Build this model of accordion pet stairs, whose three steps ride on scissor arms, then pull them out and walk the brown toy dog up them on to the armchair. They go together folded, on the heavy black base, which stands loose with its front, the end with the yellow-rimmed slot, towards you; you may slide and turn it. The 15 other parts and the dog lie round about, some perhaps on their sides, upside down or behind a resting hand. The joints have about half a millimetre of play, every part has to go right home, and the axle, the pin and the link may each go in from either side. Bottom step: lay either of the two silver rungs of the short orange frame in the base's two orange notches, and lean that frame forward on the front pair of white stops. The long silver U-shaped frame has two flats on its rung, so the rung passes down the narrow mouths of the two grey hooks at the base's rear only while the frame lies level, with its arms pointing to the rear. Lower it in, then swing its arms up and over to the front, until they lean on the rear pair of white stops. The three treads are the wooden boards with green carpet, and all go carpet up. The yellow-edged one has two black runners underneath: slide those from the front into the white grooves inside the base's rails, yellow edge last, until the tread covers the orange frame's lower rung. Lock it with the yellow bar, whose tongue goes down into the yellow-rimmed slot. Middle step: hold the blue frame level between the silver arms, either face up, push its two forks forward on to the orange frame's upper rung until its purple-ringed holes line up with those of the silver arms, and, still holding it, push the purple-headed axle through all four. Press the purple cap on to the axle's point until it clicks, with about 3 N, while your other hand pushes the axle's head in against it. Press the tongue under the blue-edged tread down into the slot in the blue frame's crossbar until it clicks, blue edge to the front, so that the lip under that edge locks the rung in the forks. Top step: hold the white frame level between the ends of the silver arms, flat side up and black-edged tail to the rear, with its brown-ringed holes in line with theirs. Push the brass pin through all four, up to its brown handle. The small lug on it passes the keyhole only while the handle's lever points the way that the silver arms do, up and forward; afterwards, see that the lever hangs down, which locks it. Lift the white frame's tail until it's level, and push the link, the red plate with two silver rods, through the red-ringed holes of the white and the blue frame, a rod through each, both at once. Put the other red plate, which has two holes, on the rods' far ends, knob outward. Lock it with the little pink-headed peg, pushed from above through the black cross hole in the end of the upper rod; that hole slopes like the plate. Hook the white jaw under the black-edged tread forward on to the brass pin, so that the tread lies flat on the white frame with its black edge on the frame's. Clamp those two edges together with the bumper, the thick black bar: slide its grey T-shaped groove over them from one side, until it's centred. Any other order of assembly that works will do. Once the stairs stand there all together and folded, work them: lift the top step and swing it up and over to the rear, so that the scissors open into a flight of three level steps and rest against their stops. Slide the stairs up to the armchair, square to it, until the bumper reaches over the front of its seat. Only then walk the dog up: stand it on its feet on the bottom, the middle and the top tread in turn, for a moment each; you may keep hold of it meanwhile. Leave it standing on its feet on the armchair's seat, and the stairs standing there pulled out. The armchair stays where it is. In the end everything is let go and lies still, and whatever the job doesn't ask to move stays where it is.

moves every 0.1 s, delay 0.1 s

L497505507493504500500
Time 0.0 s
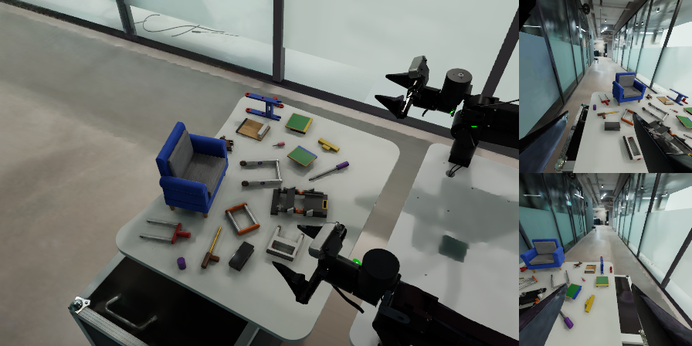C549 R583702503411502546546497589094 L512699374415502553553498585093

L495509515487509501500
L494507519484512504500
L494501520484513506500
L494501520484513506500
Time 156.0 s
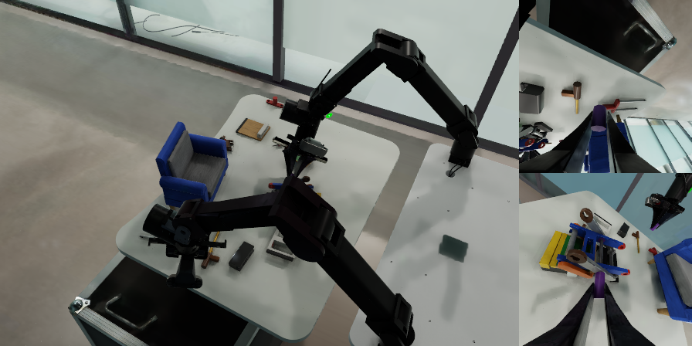C549 R522748460469546417411455508015 L460746400485592536402483504020

L508485508504519512490
L508486509504519512490
L510487508505519513490
L511488508505519513490
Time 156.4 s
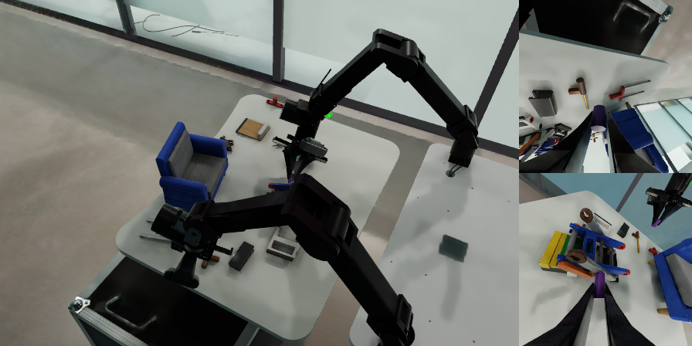C549 R522748460469546417411455508015 L464742400482589543408470525020

L510489510504519514490
L510490511504519514490
L511491511504519514490
L512492510505519514490
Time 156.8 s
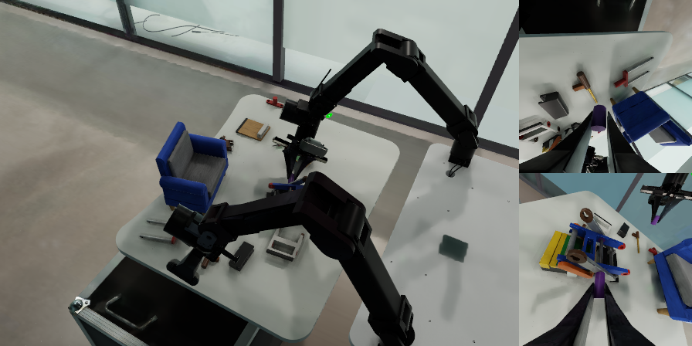C549 R522748460469546417411455508015 L469740402480585550422456544020

L512492510505519515490
L511492510504519515490
L511492510504518515490
L511493510504518516490
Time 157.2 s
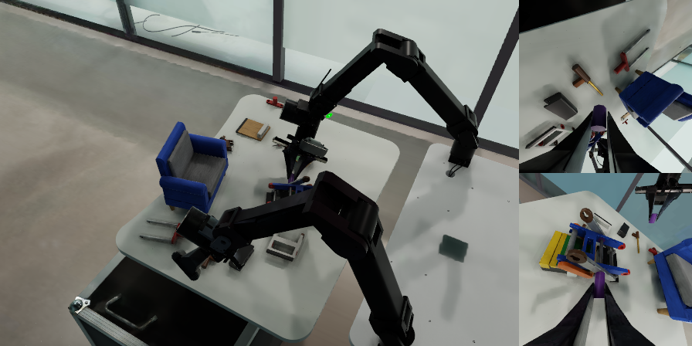C549 R522748460469546417411455508015 L474740404480580557441444558020

L512494510504518516490
L511493511505518516490
L511492511505518516490
L511493510504517517490
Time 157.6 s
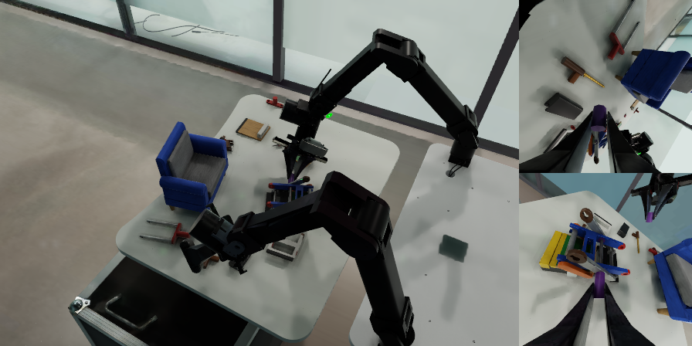C549 R522748460469546417411455508015 L479740406479574564465434566020

L512493510504517517490
L512493510505517517490
L512493510505517518490
L512493511504517518490
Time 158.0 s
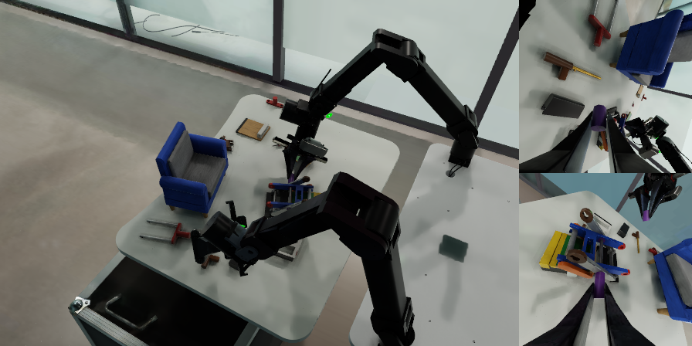C549 R522748460469546417411455508015 L484740408480569570492428569020

L512492511504517518490
L512492510505516518490
L512493510505516518490
L512492510505516519490
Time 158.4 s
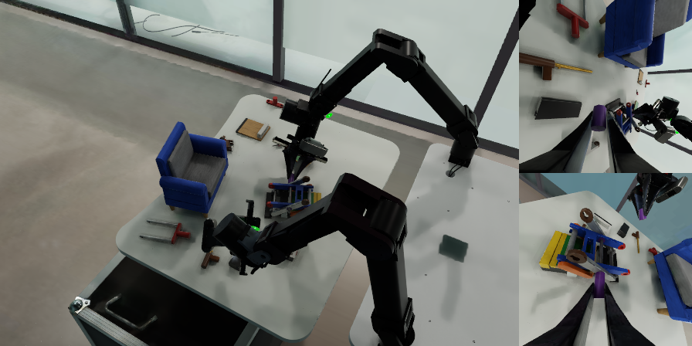C549 R522748460469546417411455508015 L489739411481563575519427566020

L512492510505516519490
L512492510505516519490
L513492510505515519490
L513492510505515519490
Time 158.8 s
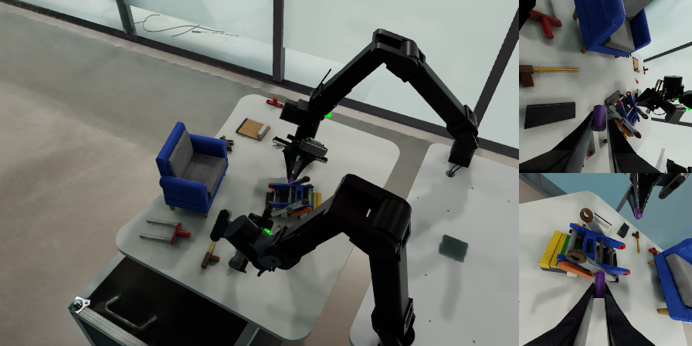C549 R522748460469546417411455508015 L494739413483557580545432558020

L513493509505515520490
L512493509505515520490
L513493510505515520490
L513494510506514520490
